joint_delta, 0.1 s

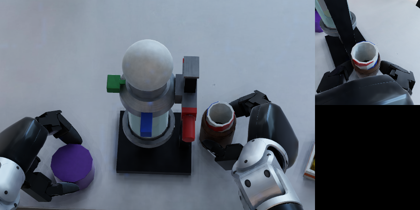R joints -40 -11 22 48 4 30 -25, 398 -85 35, 37 67 -64, 87 -48 -1, 47, tips -16 47 128, -17 103 125, -50 35 57. L joints -31 35 -42 32 -5 10 5, 340 121 33, 0 -70 -71, 100 2 -2, 56, tips 10 48 127, 12 114 135, 44 38 56. Camera 4 -1 863, 46 1 -89, 2 -100 0

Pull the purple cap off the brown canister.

R500500500500500500500492t500500500i500500500 L500500500500500500500457t500500500i500500500
